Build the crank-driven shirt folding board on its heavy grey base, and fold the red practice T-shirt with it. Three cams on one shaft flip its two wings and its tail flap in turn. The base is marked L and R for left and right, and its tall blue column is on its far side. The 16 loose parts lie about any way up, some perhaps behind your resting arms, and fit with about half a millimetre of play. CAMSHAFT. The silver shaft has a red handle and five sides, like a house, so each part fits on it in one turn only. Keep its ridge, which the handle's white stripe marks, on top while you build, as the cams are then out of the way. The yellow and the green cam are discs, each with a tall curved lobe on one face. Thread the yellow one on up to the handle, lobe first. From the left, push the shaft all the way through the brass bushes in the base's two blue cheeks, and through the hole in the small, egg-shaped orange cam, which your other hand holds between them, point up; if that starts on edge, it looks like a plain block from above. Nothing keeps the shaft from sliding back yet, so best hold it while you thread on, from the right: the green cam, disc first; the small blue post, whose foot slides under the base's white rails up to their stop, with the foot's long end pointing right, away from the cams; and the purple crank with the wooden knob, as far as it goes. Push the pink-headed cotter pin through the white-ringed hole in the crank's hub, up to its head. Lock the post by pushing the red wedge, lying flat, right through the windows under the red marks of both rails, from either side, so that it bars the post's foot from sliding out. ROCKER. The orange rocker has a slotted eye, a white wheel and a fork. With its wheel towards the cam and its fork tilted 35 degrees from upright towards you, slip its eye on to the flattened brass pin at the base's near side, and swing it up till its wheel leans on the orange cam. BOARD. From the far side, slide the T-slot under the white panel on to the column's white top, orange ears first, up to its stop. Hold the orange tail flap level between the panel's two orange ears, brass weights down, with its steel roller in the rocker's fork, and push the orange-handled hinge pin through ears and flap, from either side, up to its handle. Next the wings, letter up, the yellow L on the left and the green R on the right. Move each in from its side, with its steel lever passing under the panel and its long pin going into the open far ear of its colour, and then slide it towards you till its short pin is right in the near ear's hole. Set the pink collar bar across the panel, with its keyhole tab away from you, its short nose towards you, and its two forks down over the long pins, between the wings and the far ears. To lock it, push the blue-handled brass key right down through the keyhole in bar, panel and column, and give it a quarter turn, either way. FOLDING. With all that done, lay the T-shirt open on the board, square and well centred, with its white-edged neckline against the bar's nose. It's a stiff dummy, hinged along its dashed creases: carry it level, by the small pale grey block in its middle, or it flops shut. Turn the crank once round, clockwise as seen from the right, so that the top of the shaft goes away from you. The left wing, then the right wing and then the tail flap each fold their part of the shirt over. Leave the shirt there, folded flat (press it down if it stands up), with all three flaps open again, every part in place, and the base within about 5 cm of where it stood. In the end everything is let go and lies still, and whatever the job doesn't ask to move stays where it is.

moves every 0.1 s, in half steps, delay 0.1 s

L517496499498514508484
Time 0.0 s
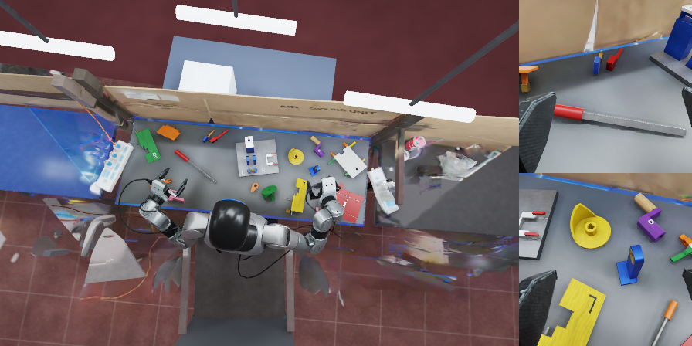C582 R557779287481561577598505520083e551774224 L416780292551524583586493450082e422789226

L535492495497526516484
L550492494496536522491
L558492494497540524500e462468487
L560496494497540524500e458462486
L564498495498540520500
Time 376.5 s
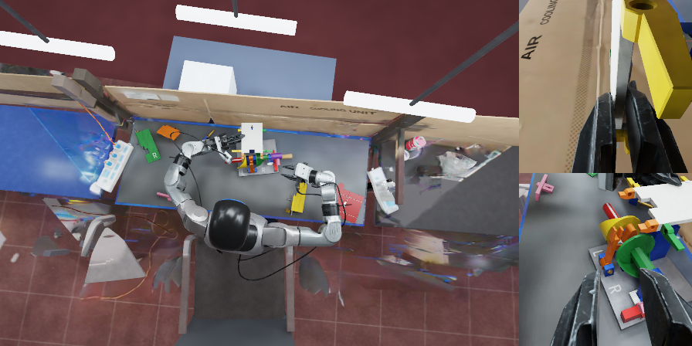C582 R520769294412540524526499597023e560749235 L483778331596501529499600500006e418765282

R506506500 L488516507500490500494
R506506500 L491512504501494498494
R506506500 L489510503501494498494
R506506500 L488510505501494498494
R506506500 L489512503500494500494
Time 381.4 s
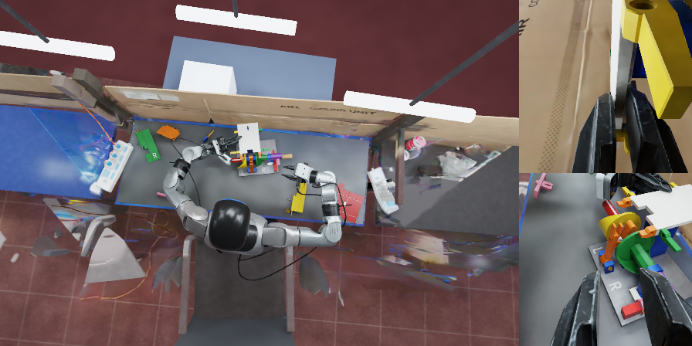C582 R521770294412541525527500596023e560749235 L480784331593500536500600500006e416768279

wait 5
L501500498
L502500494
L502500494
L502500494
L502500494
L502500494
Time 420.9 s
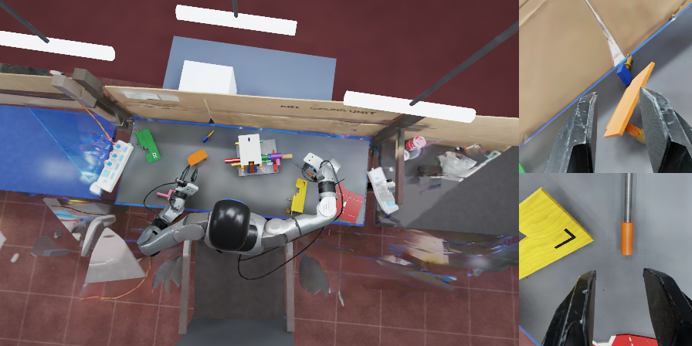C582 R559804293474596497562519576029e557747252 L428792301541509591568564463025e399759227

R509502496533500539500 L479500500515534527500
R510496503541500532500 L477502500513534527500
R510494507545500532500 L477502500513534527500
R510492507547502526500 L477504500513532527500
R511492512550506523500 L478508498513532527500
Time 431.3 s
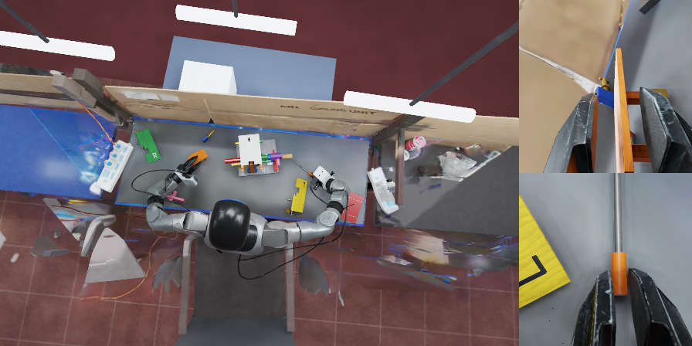C582 R557814297447573544563499578009e558759244 L433803313571514569527585455025e402772247

R496502501 L512502508
R496502499 L512502508
R496502499 L509502505499502498474
R496502499 L506500502499502498474
R496504499 L504500499499500498487
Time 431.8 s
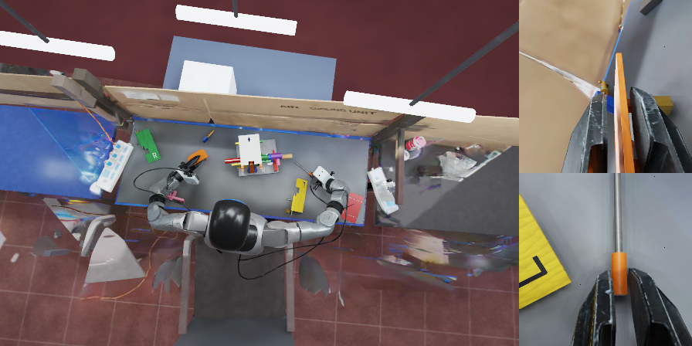C582 R557814297446573543562499578009e558759244 L435803314571514569528585455004e402773248

R496504499
R496504499 L504500499
R496502499
R496502499
R496502499
R498504499
R499504498
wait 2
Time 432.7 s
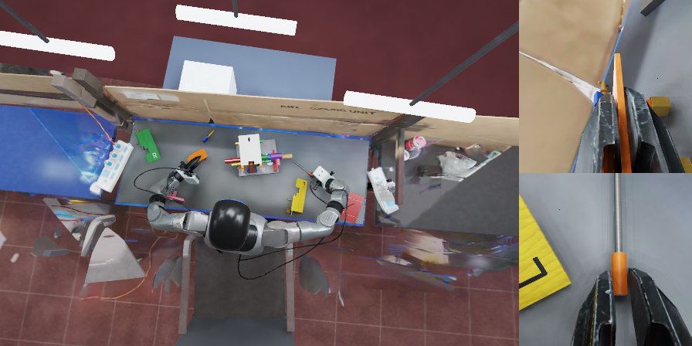C582 R556814297446572543562500578009e558758243 L435803314571513569528585455004e402773248

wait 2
R498480499
R500456500
R490442485515492498491
R482438476533488495491
R471434477545482494491 L500478500
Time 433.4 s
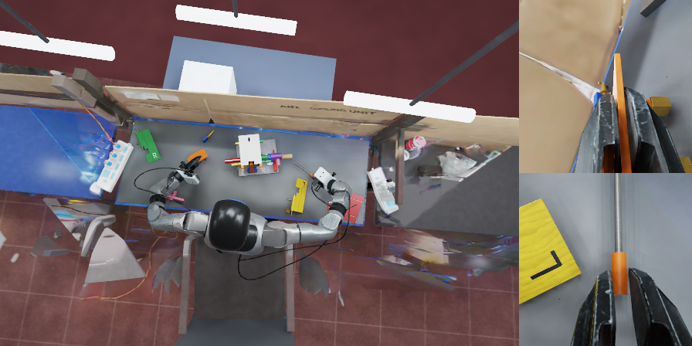C582 R558808291449574544560495580009e560752239 L435803314571513569528585455004e402772248

R466428488552478494491 L500456500
R470434496547480495491 L509428511511502497496
R476442497543484494491 L518412526526504495496
R477452500537486494491 L521416527530506496496
R480460496533486493491 L526418520530506496496
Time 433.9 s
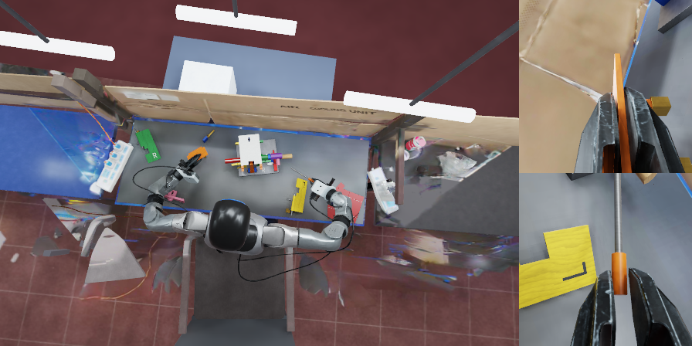C582 R553797288446561558549467581009e560744232 L437791316573507568528588461004e400768247

R480458498533486493491 L533420514532508499496
R482464497531486492491 L534424512530508496496
R482466499531486492491 L538426505530510498496
R481468501533486493491 L544426500530512496496
R485470500529488492491 L545432496530512498496
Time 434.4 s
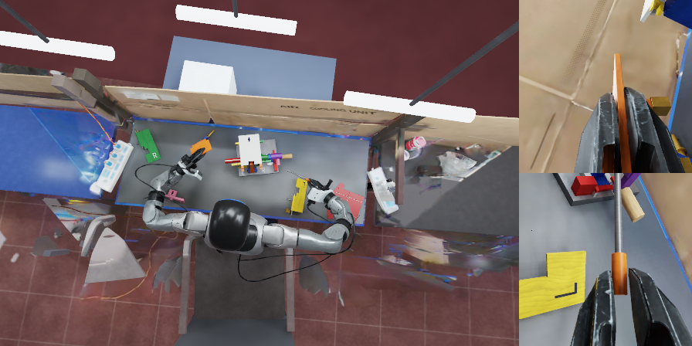C582 R549791287443550565539447575009e560742230 L446776317578492562528593477004e400768249

R485472502529488492491 L550436494530512498496
R482474503529488492491 L556440487530512498496
R484476504529488492491 L557442483528512498496
R482480505529488492491 L560446478528512498496
R483480508529488492491e501522488 L565452475528512498496
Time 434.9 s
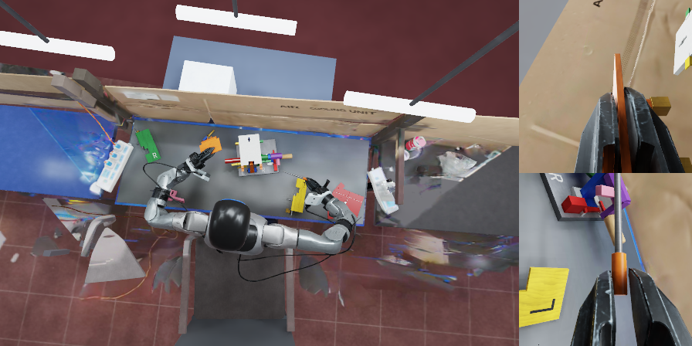C582 R546786288440539570529430565009e560743229 L458765314583479552529595493004e401770251

R483482510529488492491e499524487 L566456473525512499496
R483478516531488492491 L568468467523510500496
R484476520532488490491 L571476462520510502496
R483482516529488492491 L570478460520510502496
R482484518531488492491 L570486458517510505496
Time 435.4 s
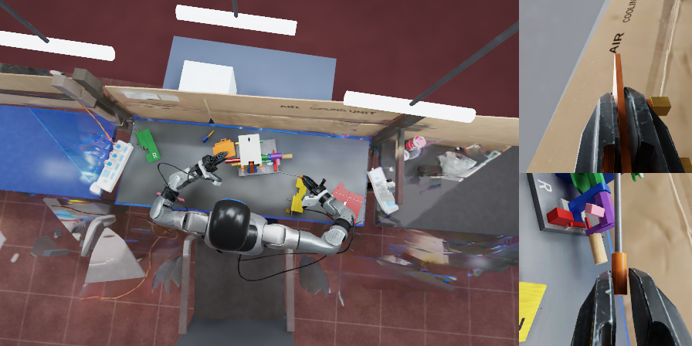C582 R541784291435527571519415549009e560750228 L474757306587470539530595507004e405776253

R480486519532488490491 L572498454515508506496
R482486520530488490491 L570502453513508506496
R482488520530488490491 L566514452508508509496
R481490524531488492491 L562524449505508512496
R482494520529488492491 L561530449502506515496
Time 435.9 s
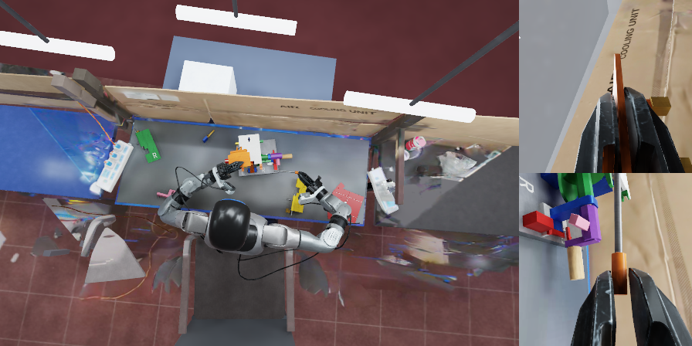C582 R537783295431516570511406533009e559757230 L487760297590472533526596510004e409781253

R483494522529490492491 L549538454499504518496
R486496519525492493491 L539542459497504518496e507510490
R487498517523492494491 L529542465495504517496e503506490
R490496514518492495491 L525534470496504513496
R491496510514494496491 L520526474497502510496
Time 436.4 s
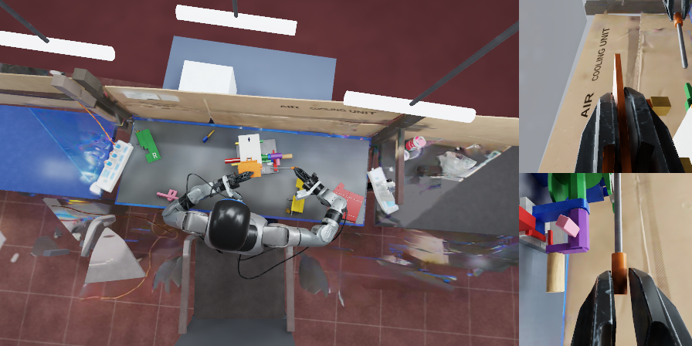C582 R533784299427508567504401516009e557765234 L494768290594485532513599506004e412785251

R490496512516494496491 L516520480495500509496
R490496514518494497491e499498516 L511516482495498511496
R489496516518494497491e501496519 L508512486495498509496
R493502510512496495491 L506508487498498508496
R491500508511496499491 L506508487498500506496
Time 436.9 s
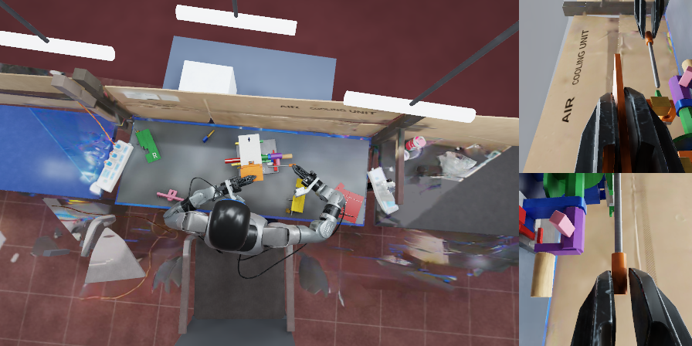C582 R532785302424504565500400507009e556766238 L496773288594495535505600502004e413786249

R491496508511496499491 L508506488496500505496
R491496510511496499491 L508506488496500505496
R491496510511496499491 L508504488496500505496
R493496509508496500491 L505502489
R494494505506498500491 L505498491
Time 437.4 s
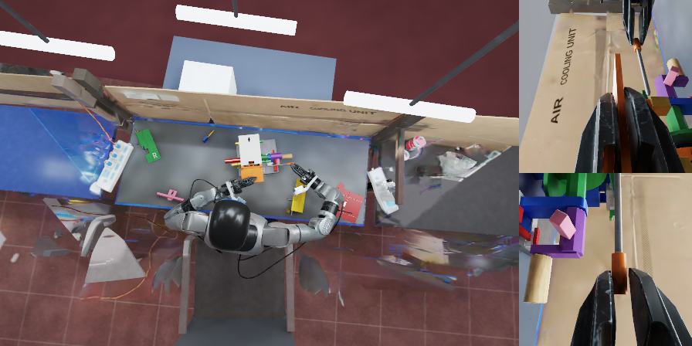C582 R530786303423502563499400502009e555767240 L496775287593501536500600499004e413786247

R498494501 L505496491e509508490
R498492501 L505496491e509508492
R496490501 L504494493
R496492501 L504498495
R496492501 L504498495
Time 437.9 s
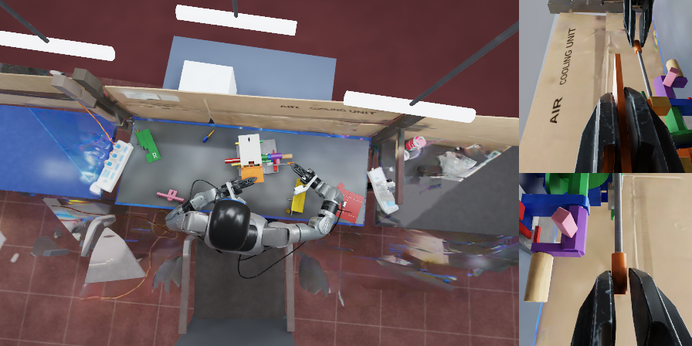C582 R530786304423502563498400501009e555767241 L496775287593500536500600498004e414787246

R496490501 L504496495
R496490501 L504496495
R496490501 L504496495
R496490501 L504496495
R496490501 L504496495
R496490501 L504496495
R496490501 L504496493
R498490499 L504496493
R498490499 L504496493
R498490501 L504496493
R498492501 L504496493
